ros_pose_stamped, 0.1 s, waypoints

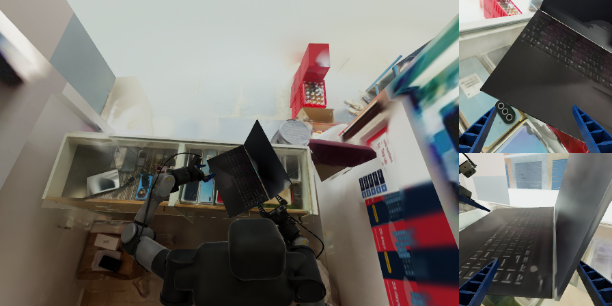R 312 -166 55, 86 48 -14, 49 -87 0, 93. L 481 141 45, 41 -74 -53, -69 -64 35, 90. Camera 67 53 1156, 42 -3 -91, -3 -100 2
right_pose: {position: {x: 0.3121, y: -0.1662, z: 0.0550}, orientation: {x: -0.731, y: -0.189, z: -0.634, w: 0.167}}
right_gripper: {position: 0.0926}
left_pose: {position: {x: 0.4812, y: 0.1409, z: 0.0448}, orientation: {x: 0.832, y: -0.273, z: 0.356, w: 0.328}}
left_gripper: {position: 0.0904}

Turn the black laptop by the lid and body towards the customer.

right_pose: {position: {x: 0.3178, y: -0.1614, z: 0.0545}, orientation: {x: -0.733, y: -0.200, z: -0.626, w: 0.176}}
right_gripper: {position: 0.0917}
left_pose: {position: {x: 0.4832, y: 0.1385, z: 0.0418}, orientation: {x: 0.832, y: -0.272, z: 0.358, w: 0.325}}
left_gripper: {position: 0.0912}
